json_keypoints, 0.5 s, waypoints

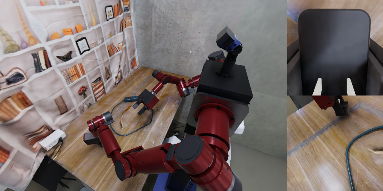R 410 86 219, 41 72 -57, 77 -60 -21, 78. L 564 314 46, 17 -21 -96, -76 -65 1, 29. Camera 94 628 831, 35 -71 -62, -90 -44 0
{"right": {"points": [361.1, 0.3, 287.2, 372.0, 115.8, 229.5, 447.7, 57.0, 209.3]}, "left": {"points": [543.9, 338.7, 161.3, 545.1, 297.8, 45.9, 582.5, 329.7, 45.4]}}

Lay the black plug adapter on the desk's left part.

{"left": {"points": [543.6, 340.7, 152.3, 555.9, 310.1, 36.5, 571.3, 322.9, 36.5]}}
